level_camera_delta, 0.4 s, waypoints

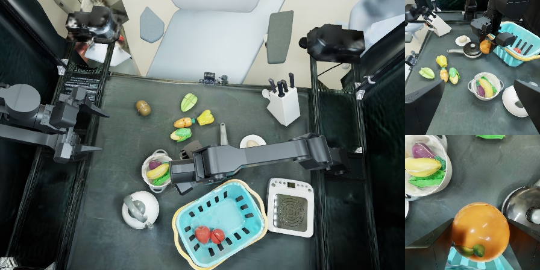R -8 800 138, -18 98 13, 84 8 53, 53. L -261 626 210, 81 58 -7, -8 0 -100, 86. Camera 928, 0 95 31, 100 0 0

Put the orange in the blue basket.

R526443407505524525494 L500500500500500500500
